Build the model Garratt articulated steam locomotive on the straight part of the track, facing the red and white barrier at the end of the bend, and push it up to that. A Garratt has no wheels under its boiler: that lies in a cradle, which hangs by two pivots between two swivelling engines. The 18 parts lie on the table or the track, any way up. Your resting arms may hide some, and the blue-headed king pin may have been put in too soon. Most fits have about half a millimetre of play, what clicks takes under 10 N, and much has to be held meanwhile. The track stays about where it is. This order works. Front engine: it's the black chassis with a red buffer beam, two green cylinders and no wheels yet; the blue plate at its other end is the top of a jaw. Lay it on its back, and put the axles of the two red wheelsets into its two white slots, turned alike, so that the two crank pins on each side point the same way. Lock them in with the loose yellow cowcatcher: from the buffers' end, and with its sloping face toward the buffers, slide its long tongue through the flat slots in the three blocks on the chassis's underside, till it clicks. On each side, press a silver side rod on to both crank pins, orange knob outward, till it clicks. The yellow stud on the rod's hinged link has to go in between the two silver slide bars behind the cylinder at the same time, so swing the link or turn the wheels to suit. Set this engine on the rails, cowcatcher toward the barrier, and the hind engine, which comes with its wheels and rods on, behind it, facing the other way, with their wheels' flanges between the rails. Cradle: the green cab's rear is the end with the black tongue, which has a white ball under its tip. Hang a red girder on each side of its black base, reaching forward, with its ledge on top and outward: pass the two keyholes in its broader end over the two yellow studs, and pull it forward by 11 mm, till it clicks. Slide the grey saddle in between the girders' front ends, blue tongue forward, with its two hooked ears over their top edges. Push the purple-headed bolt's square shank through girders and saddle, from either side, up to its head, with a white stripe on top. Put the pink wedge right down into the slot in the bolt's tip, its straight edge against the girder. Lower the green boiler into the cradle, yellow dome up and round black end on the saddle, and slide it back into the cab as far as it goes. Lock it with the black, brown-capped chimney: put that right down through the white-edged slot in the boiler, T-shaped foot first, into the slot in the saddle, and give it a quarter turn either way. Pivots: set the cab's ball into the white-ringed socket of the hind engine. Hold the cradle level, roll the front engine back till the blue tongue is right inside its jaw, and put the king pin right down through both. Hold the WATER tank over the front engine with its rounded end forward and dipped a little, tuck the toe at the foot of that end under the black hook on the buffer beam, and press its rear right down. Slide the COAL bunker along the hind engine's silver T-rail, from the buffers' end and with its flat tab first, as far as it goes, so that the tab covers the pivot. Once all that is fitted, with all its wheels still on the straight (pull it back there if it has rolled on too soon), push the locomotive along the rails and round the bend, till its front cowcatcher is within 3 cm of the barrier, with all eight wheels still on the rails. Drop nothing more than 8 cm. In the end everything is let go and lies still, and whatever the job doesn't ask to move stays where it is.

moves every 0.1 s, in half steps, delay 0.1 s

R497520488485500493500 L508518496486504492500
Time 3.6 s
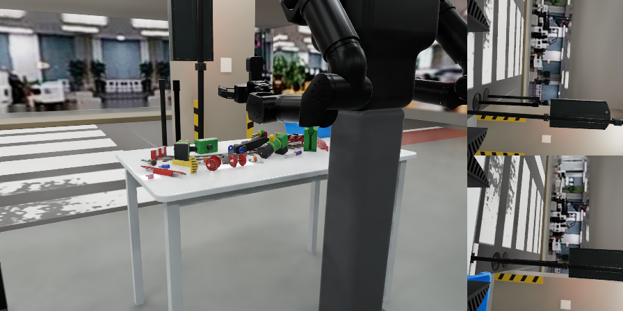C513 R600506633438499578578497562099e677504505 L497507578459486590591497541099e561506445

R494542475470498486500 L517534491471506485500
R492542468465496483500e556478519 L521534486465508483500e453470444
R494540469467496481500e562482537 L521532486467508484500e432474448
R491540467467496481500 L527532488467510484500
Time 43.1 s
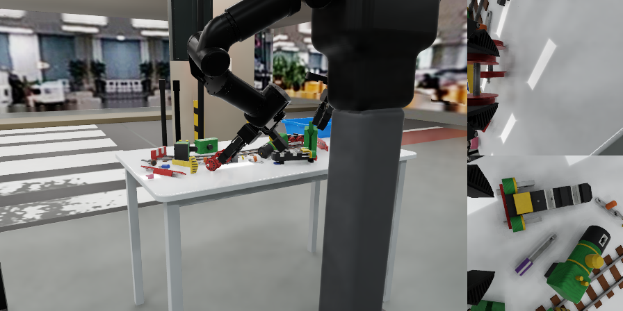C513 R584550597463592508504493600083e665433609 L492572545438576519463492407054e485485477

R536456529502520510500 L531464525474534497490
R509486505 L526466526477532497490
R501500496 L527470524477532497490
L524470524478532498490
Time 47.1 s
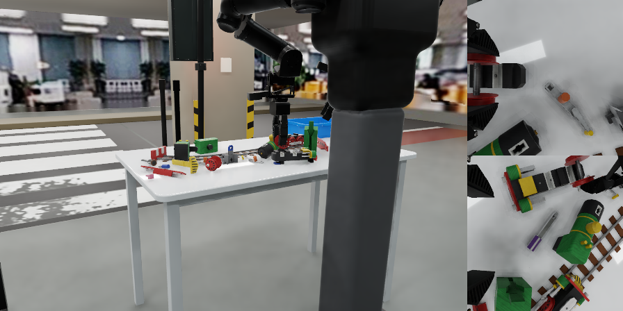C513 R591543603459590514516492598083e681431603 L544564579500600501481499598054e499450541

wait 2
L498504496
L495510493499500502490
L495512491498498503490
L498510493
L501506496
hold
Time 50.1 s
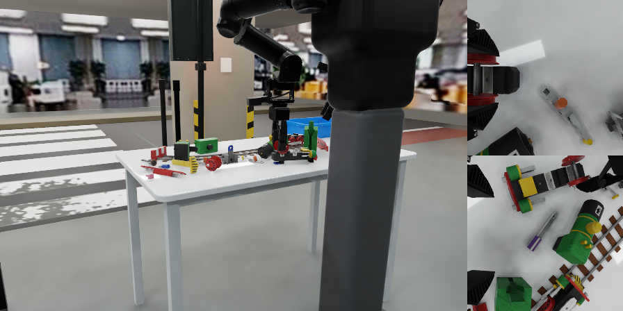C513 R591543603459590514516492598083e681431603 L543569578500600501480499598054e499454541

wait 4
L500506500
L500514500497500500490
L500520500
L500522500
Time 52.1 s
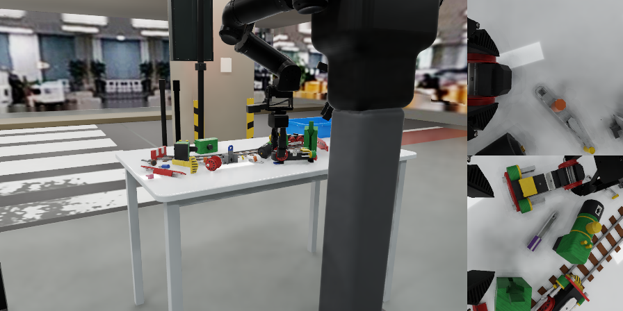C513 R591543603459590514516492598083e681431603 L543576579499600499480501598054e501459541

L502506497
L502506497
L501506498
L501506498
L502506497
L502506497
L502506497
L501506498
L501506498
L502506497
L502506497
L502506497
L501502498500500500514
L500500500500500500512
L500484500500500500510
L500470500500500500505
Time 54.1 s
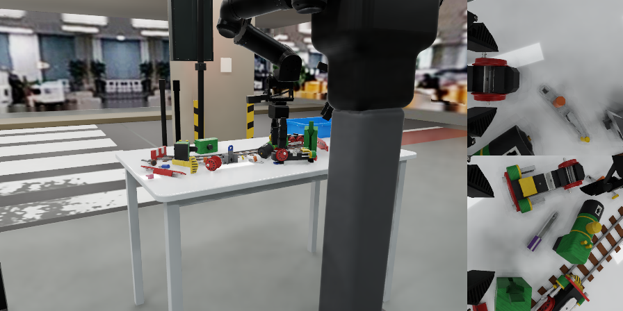C513 R591543603459590514516492598083e681431603 L543566579499600499480501598064e499454540

L501472498
L502490501
hold
hold
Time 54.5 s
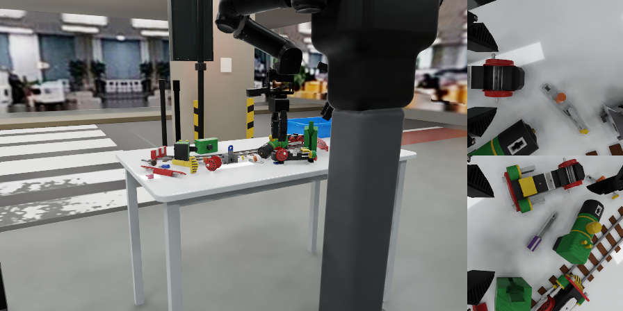C513 R591543603459590514516492598083e681431603 L543561579499600500480500598064e498450540

L473504483500506510500
L446506472498512522500
L446508472498512522500
L450508473499512520505
L440508470501514524505
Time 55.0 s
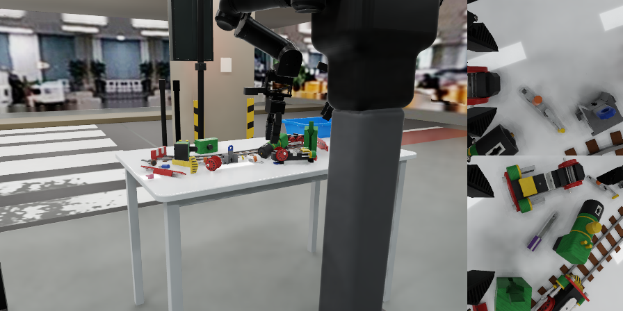C513 R591543603459590514516492598083e681431603 L534562575487599499487499599065e498448541

L448506472499512520500
L450506470499512520505
L438508471501514524500
L450508470499512520500
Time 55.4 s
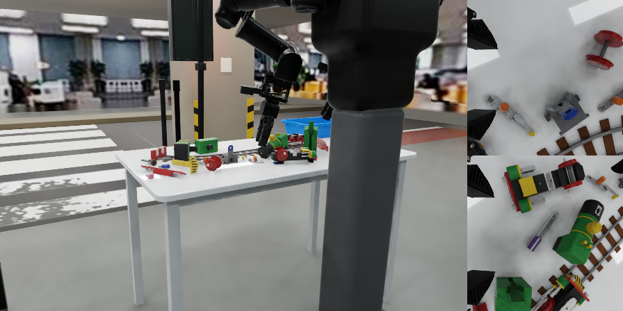C513 R591543603459590514516492598083e681431603 L522564569471596502496497600070e499447541

L448508472499512520500
L440508470500514523500
L450508470497512520500
L451510468498512522500e517510511
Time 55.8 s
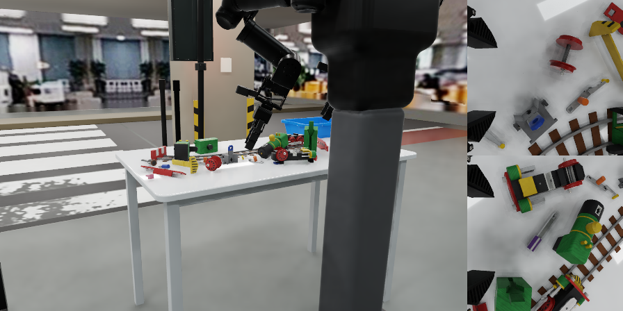C513 R591543603459590514516492598083e681431603 L510565564457590505505497600072e500449542

L448510472501512521500
L451510468498510519500
L473506479497506510500
L481506482498506509500
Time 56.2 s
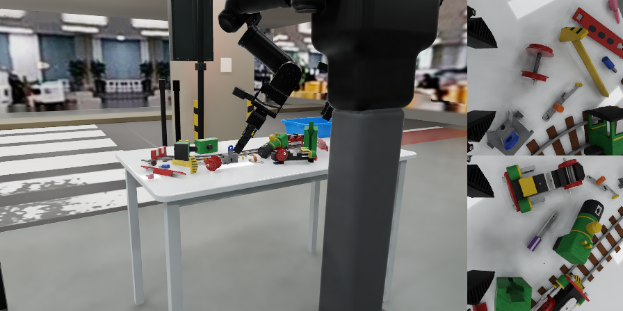C513 R591543603459590514516492598083e681431603 L500566559445583509513498599072e502451543

L476504486500506510500
L477506481498506509500e511510506
L482504488499506507500e512506507
L485502493499504507500
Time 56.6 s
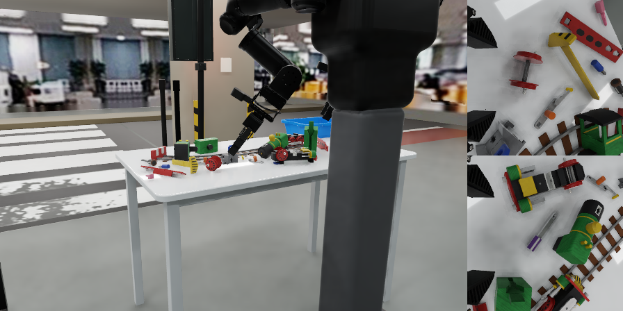C513 R591543603459590514516492598083e681431603 L496567557441580511517499598072e503453544

L483502492499502507500
L488506490501502506500
L488504490499504504500
L488504490499502504500e509502505
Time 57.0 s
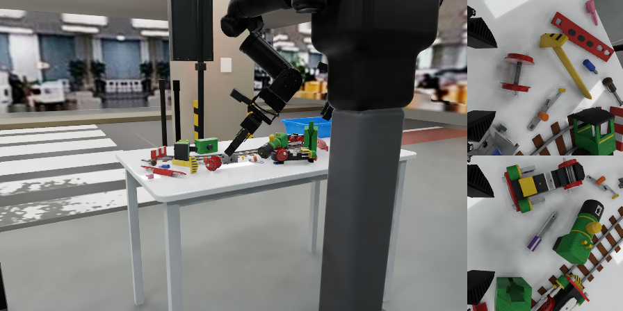C513 R591543603459590514516492598083e681431603 L493567556438577513519500598072e504455544

L492502494
hold
hold
hold
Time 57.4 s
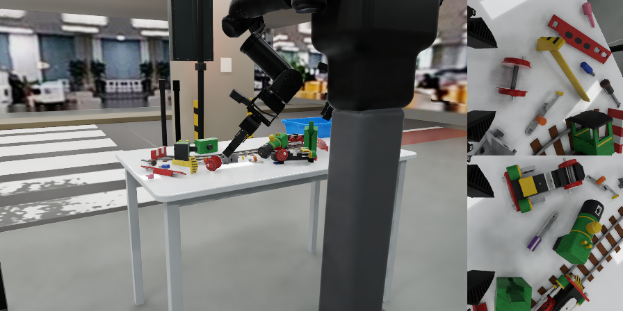C513 R591543603459590514516492598083e681431603 L492568554437576513520500598072e505456544

hold
L500496500511488499500
L501494498522476498500
L504496498527470496500
L503494505528472494500
L500494503527470496500
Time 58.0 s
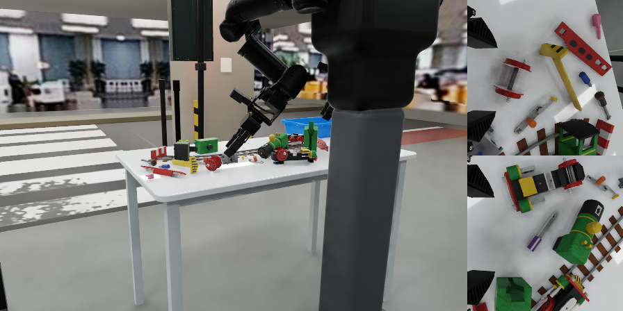C513 R591543603459590514516492598083e681431603 L492566554436575515502482598072e502458542

L502496497527470496500e486502489
L501496498527470496500e494482501
L493490502527470498500
L495488503528472497500
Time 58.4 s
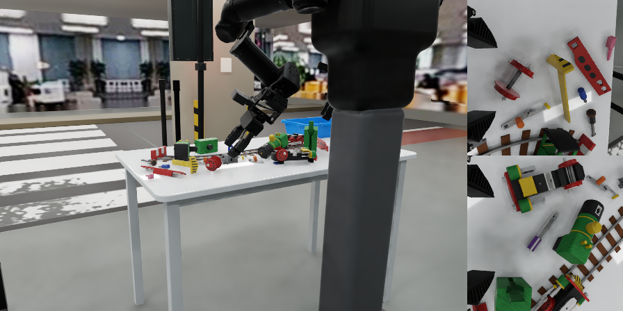C513 R591543603459590514516492598083e681431603 L493564554435574516480463591072e498458539

L496492499527472496500
L498492496527472496500e477488481
L502492497527472496500
L500490497527472496500
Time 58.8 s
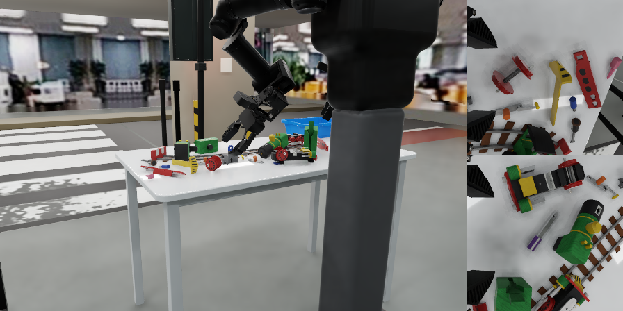C513 R591543603459590514516492598083e681431603 L492563554434573517463449578072e494456535

L500492497528472494500
L502492497528472494500
L505494494526472493500
L507496495526474493500
